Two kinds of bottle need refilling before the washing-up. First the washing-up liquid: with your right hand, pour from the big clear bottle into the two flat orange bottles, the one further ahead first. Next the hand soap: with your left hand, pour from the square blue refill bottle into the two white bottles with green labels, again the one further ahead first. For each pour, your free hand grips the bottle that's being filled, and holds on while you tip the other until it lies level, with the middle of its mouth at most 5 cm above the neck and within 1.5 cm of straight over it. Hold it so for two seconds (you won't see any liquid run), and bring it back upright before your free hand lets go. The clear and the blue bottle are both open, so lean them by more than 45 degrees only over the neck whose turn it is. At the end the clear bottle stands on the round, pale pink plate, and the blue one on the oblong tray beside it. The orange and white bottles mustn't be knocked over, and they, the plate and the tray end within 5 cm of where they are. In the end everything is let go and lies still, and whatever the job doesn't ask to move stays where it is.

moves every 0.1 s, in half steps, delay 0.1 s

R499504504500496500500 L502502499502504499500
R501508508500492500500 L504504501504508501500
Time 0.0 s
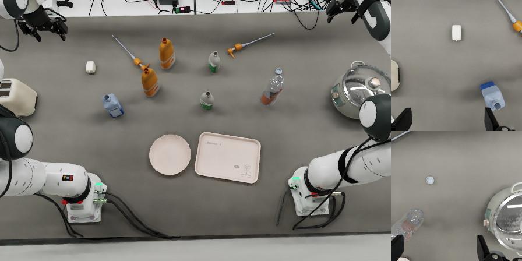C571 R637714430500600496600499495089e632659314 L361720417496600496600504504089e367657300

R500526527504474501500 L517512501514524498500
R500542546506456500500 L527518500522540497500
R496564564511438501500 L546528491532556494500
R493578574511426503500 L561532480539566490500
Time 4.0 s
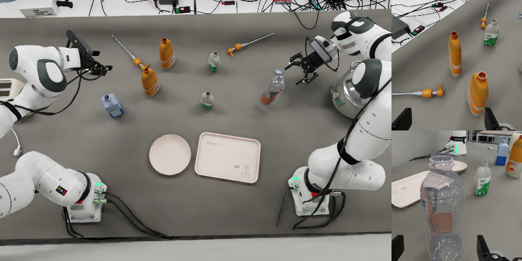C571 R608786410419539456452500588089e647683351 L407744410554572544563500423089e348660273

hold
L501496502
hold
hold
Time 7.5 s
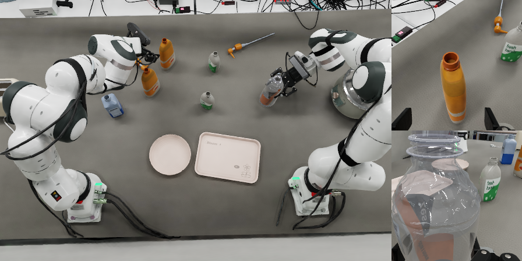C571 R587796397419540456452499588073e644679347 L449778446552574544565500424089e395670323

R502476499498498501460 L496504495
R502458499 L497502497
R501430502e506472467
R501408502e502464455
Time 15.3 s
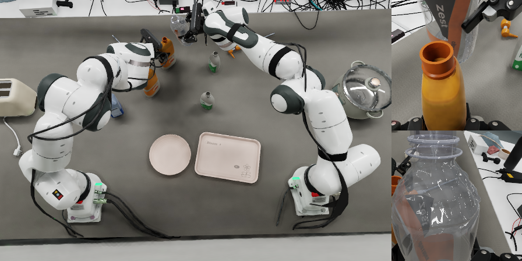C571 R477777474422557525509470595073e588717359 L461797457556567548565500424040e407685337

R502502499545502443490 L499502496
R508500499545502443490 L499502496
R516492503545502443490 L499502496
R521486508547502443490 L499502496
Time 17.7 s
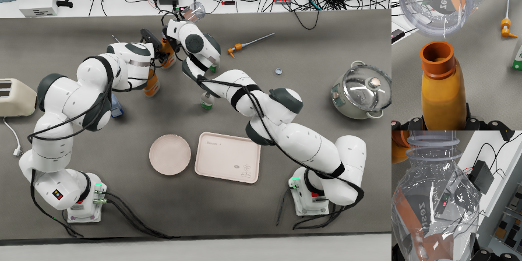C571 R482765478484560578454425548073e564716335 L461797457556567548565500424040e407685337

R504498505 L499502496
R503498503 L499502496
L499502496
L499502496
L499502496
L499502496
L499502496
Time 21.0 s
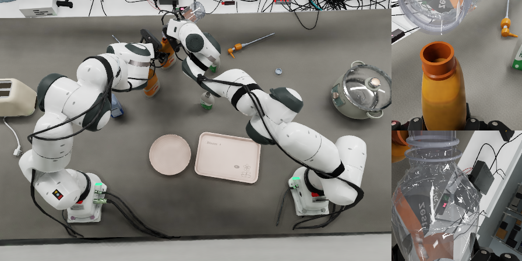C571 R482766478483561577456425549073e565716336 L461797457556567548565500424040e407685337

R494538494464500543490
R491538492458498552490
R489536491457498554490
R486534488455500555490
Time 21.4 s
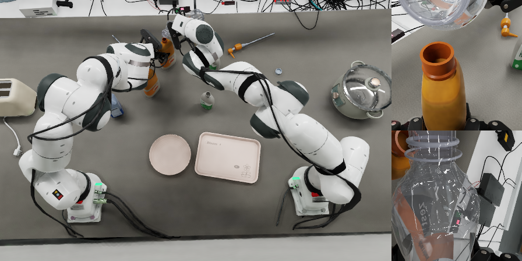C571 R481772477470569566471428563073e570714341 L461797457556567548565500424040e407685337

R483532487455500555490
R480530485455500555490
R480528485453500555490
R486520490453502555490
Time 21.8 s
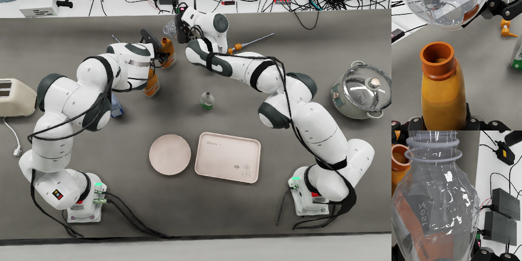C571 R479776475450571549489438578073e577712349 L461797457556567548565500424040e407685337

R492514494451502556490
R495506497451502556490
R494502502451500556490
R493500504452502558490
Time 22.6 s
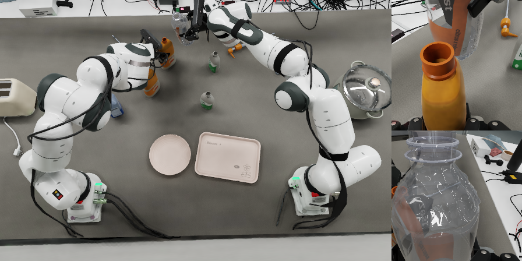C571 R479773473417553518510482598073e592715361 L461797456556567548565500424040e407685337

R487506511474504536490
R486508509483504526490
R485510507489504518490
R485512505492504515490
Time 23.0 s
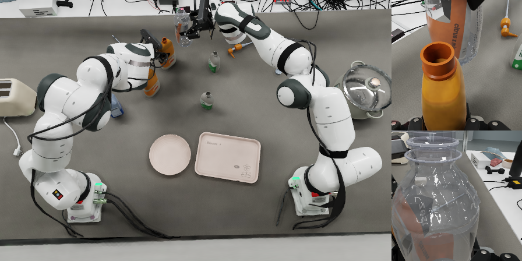C571 R479772474411544514512494599073e595719364 L461797456556567548565500424040e407685337

R487512504494504513490
R489514504494504513490
R491516505495502510490
R493512504496502506490 L500500500498500501540
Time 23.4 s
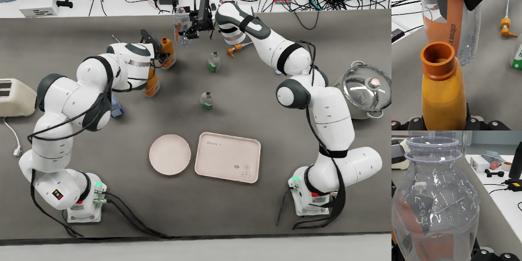C571 R478772474409540513513497599073e595721364 L461797456556567548565500424040e407685337

R495506504 L500500500498500501540
R496498501 L499498498498500501540
R496494499 L498490501500500500540
R497494497 L489464506501500502529
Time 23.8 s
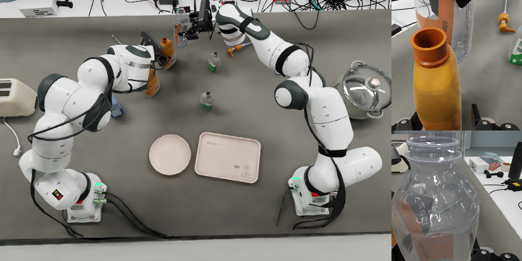C571 R478774475409538514514498599073e595724364 L461799454555569547565500424060e407685337

R499496498 L480448502499498503517
L463426489494498508505
R506502498 L450408476493498511500
R506504498 L449386466494498506500
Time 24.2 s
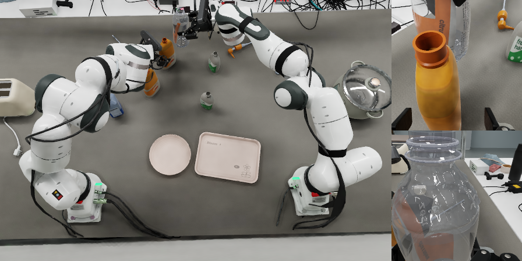C571 R477773474408538514514498599073e594724364 L459796453554571545564500423089e405682334

R506504498 L450372457
R506504498 L463350438506498494500
R506504498 L472336421513498487500
R504502499 L469344392516500484500
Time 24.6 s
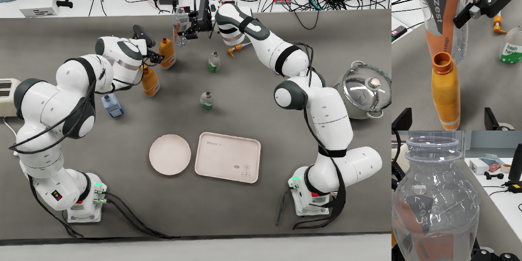C571 R477773474408538514514498599073e594724364 L454784448553573544565499424089e399674327

R504502499 L464356369517502482500
R503502497 L442396353518502484500
R501500496 L424430344517502486500
R501500496 L404478353514502491500
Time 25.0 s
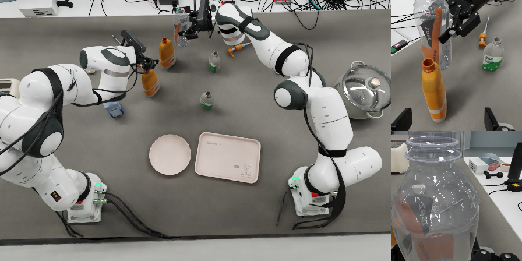C571 R477773475409538514514498599073e594724364 L449766429558565548565498424089e383661310

L393510365511502494500
L394542396508500498500
L398558426506500498500
L433554467504500501500
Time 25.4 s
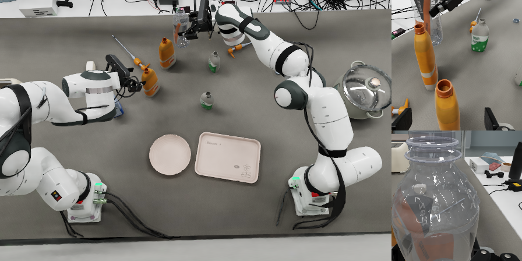C571 R477773474409539513514498599073e594723364 L436772408559564549564499423089e369657298

L460546500504498501500
L485518524
L499504536506498500500
L501492542506498500500
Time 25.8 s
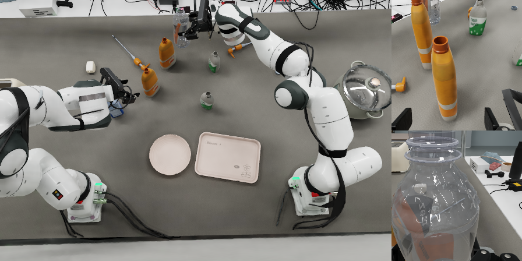C571 R477773474409539513514498599073e594723364 L427783399559565547564497423089e367657297

L500486544506498500500
L498480547508498499500
L498476547508498499500
L498476547508496499500
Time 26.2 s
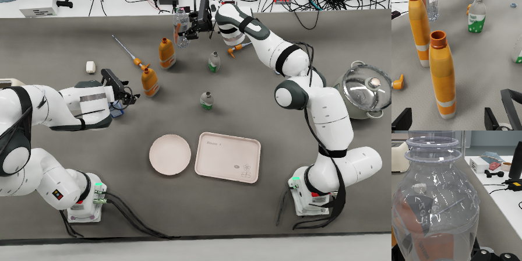C571 R477773474409539514514498599073e594723364 L428784398559566546563497423089e368657298

L498476547508496499500
L499480542507498502500
L499490530
L501498516
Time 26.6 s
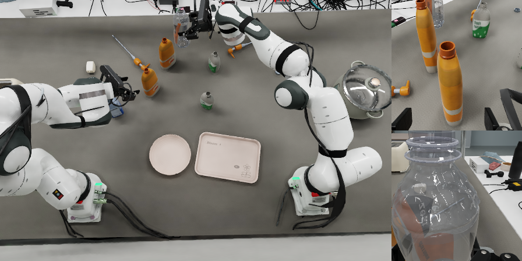C571 R477773474409539514514498599073e594723364 L427782402559564548564499423089e368657298

L503504503
L503504497
L503502495
L499498496
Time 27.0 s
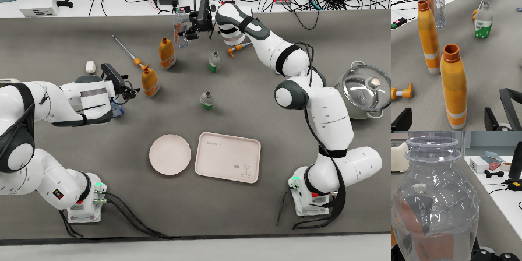C571 R477773474409539514514498599073e594723364 L428782405559565549564500423089e370657300

L497496497
L497496497
L497496497
L499496496
L499496496
L499496496
L499496498
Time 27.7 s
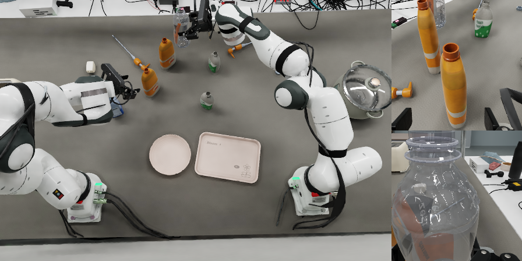C571 R477773474409539514514498599073e594723364 L428782404558565549564500423089e370657300

L504500501501500497500
L508504504
L522520516503500495500
L536538528504500494500
L550556543506500492500
L556574555506500494500
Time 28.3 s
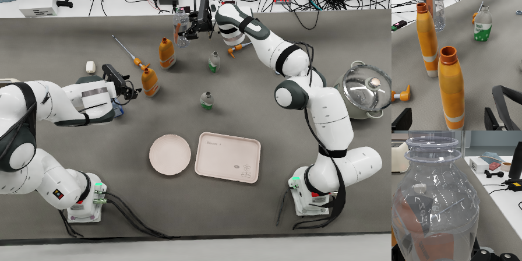C571 R477773474409539514514498599073e594723364 L430783405560562551565500424089e372658302

L553580560
L551580559504500499500
L543568553504500499500
L538558546
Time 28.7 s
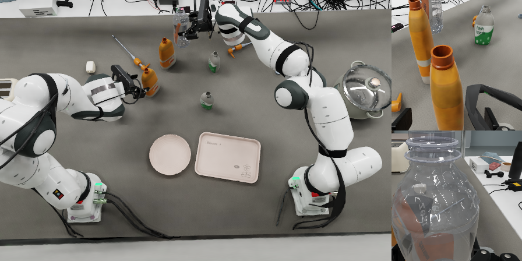C571 R477773474409539514514498599073e594723364 L437790410562559552565499424089e380660310

R508498499500498500490 L527542538503500497500
R516496499500496500490 L520530529
R541482484500490500490 L511520520
R565470468502482499490 L507514515
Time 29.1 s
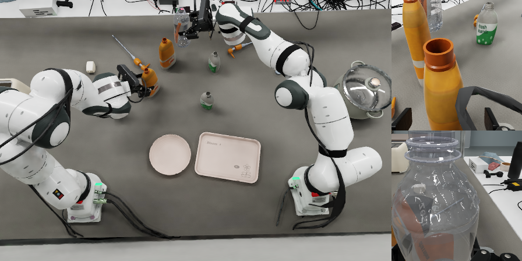C571 R478773475409539514514499599073e596722364 L442796415562558552565499424089e387664317

R569454429502476499490 L504510511
R565440397502474499490 L503510510
R531438357499478498490 L503510510
R503442329499482496490 L502510508e521508506
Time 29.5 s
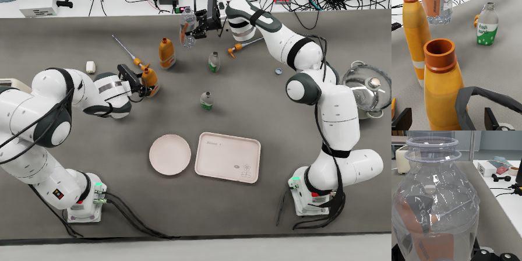C571 R486767469407537506506498600073e603712364 L442796416562558553565499424089e387665318

R464456318500492494490 L501510508502500499460e520508504
R442468323501504491490 L500510506501500502460
R424480350501512491490 L503508501501500502460
R414486377501518491490 L504504501500500500460
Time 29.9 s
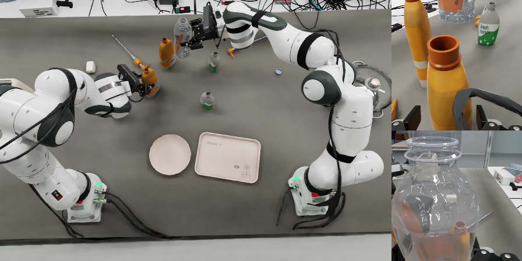C571 R478759446407536503502499600073e606694357 L442797417562557553565500424064e389665318

R427510419507516483490 L502500499500500500460
R443530453513512477490 L499498498500500500460
R464556480522508463490 L499500496500502500460
R480576496527504453490 L501500496500500500460
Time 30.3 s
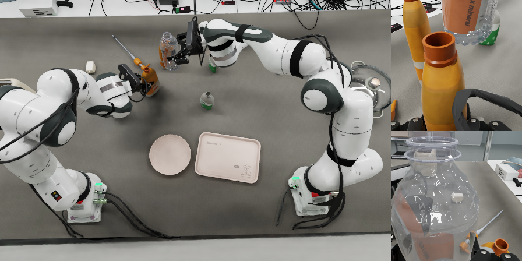C571 R465761431411544511509494599073e599689349 L442797417562557553565500424041e390666319

R487578504531504446490 L501500496498500501460
R485568505534502443490
R484548507535502445490
R484530509535502446490
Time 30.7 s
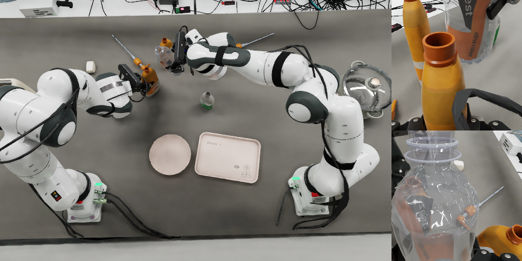C571 R463775428426565518505479598073e588690343 L442797417562557553565500424041e390666319

R488510514537502446490
R494500519536502444490 Le510500492
R501488523536500442490 Le512500492
R505478530538500441490
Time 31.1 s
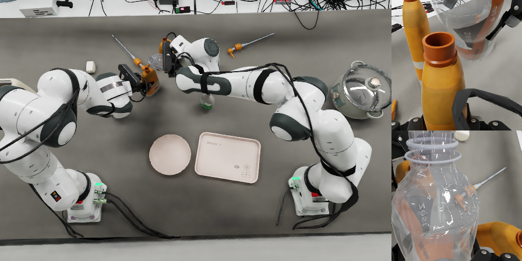C571 R462779426447579530497463593073e576691331 L442797417562557553565501424041e390666318

R510470537539500439490
R510464539541500438490 L496500499
R509456539543500438490 L494500500
R504450539543500438490 L496500499
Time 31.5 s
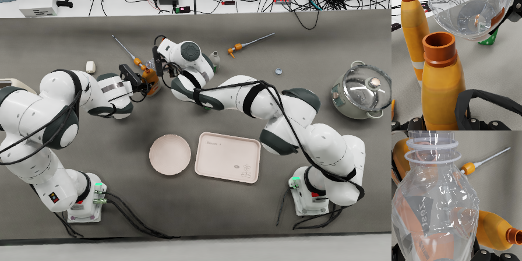C571 R465777427472586542483453586073e568694322 L443797417562558553565500424041e392666317

R502446537542500442490 L496500499
R499444536541500447490
R496444533538500454490
R497444530535500459490
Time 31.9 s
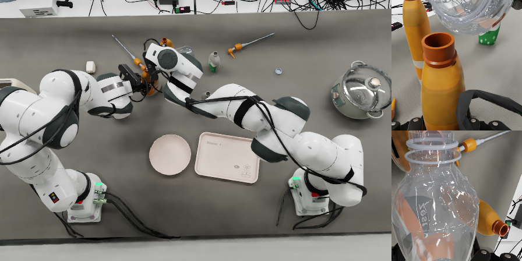C571 R467773429495584554468448579073e563700318 L442797417562558553566500424041e392666318

R496446527531500467490
R495450525527500474490
R494456521524502482490 Le511502494
R495460518521502487490 Le513502494
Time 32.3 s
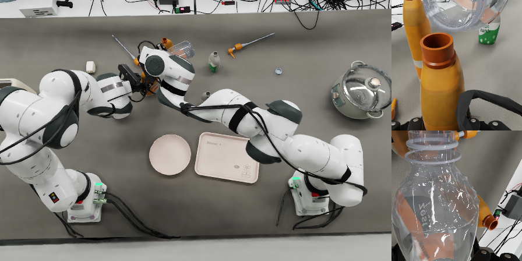C571 R467770430505580560460447575073e560706318 L442797417562558553565500424041e392666318

R497462518518502490490 L504500499
R499464515516502491490 L506500500
R501466515514502491490 L507500502
R501466515515502493490 L504500505
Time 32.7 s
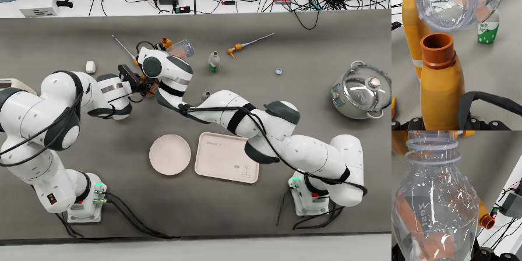C571 R467769431507578562459446573073e559709318 L442798416562558553565500424041e393666316

R499472511513500494490 L501500504
R497484505510500497490 L501500504
R500494500 L499500504
L499500504
